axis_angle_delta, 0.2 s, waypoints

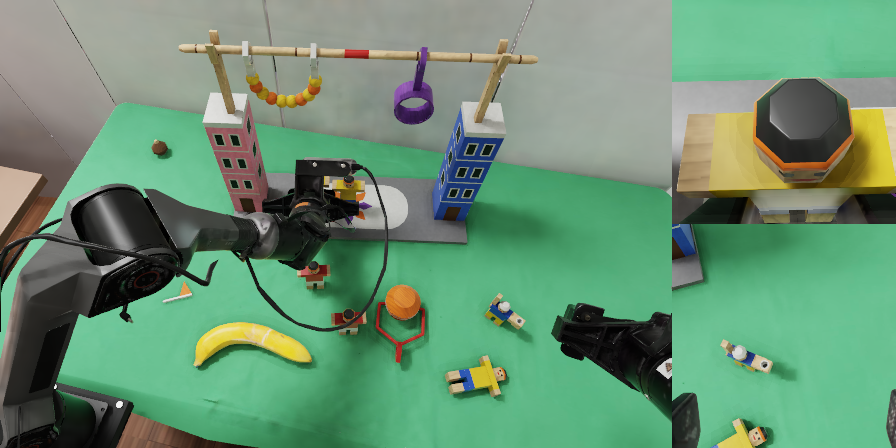R 215 -329 255, 62 -5 -78, -10 -100 -2, 81. L 453 72 41, 75 13 -64, 18 -98 0, 30. Camera 10 -66 724, 49 11 -86, 21 -98 0

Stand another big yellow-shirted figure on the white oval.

right position: 0.0 0.0 0.0; gripper: 8.2
left position: -0.2 -0.3 -0.6; rotation: -0.15 -0.03 -0.99 0.5; gripper: 0.0
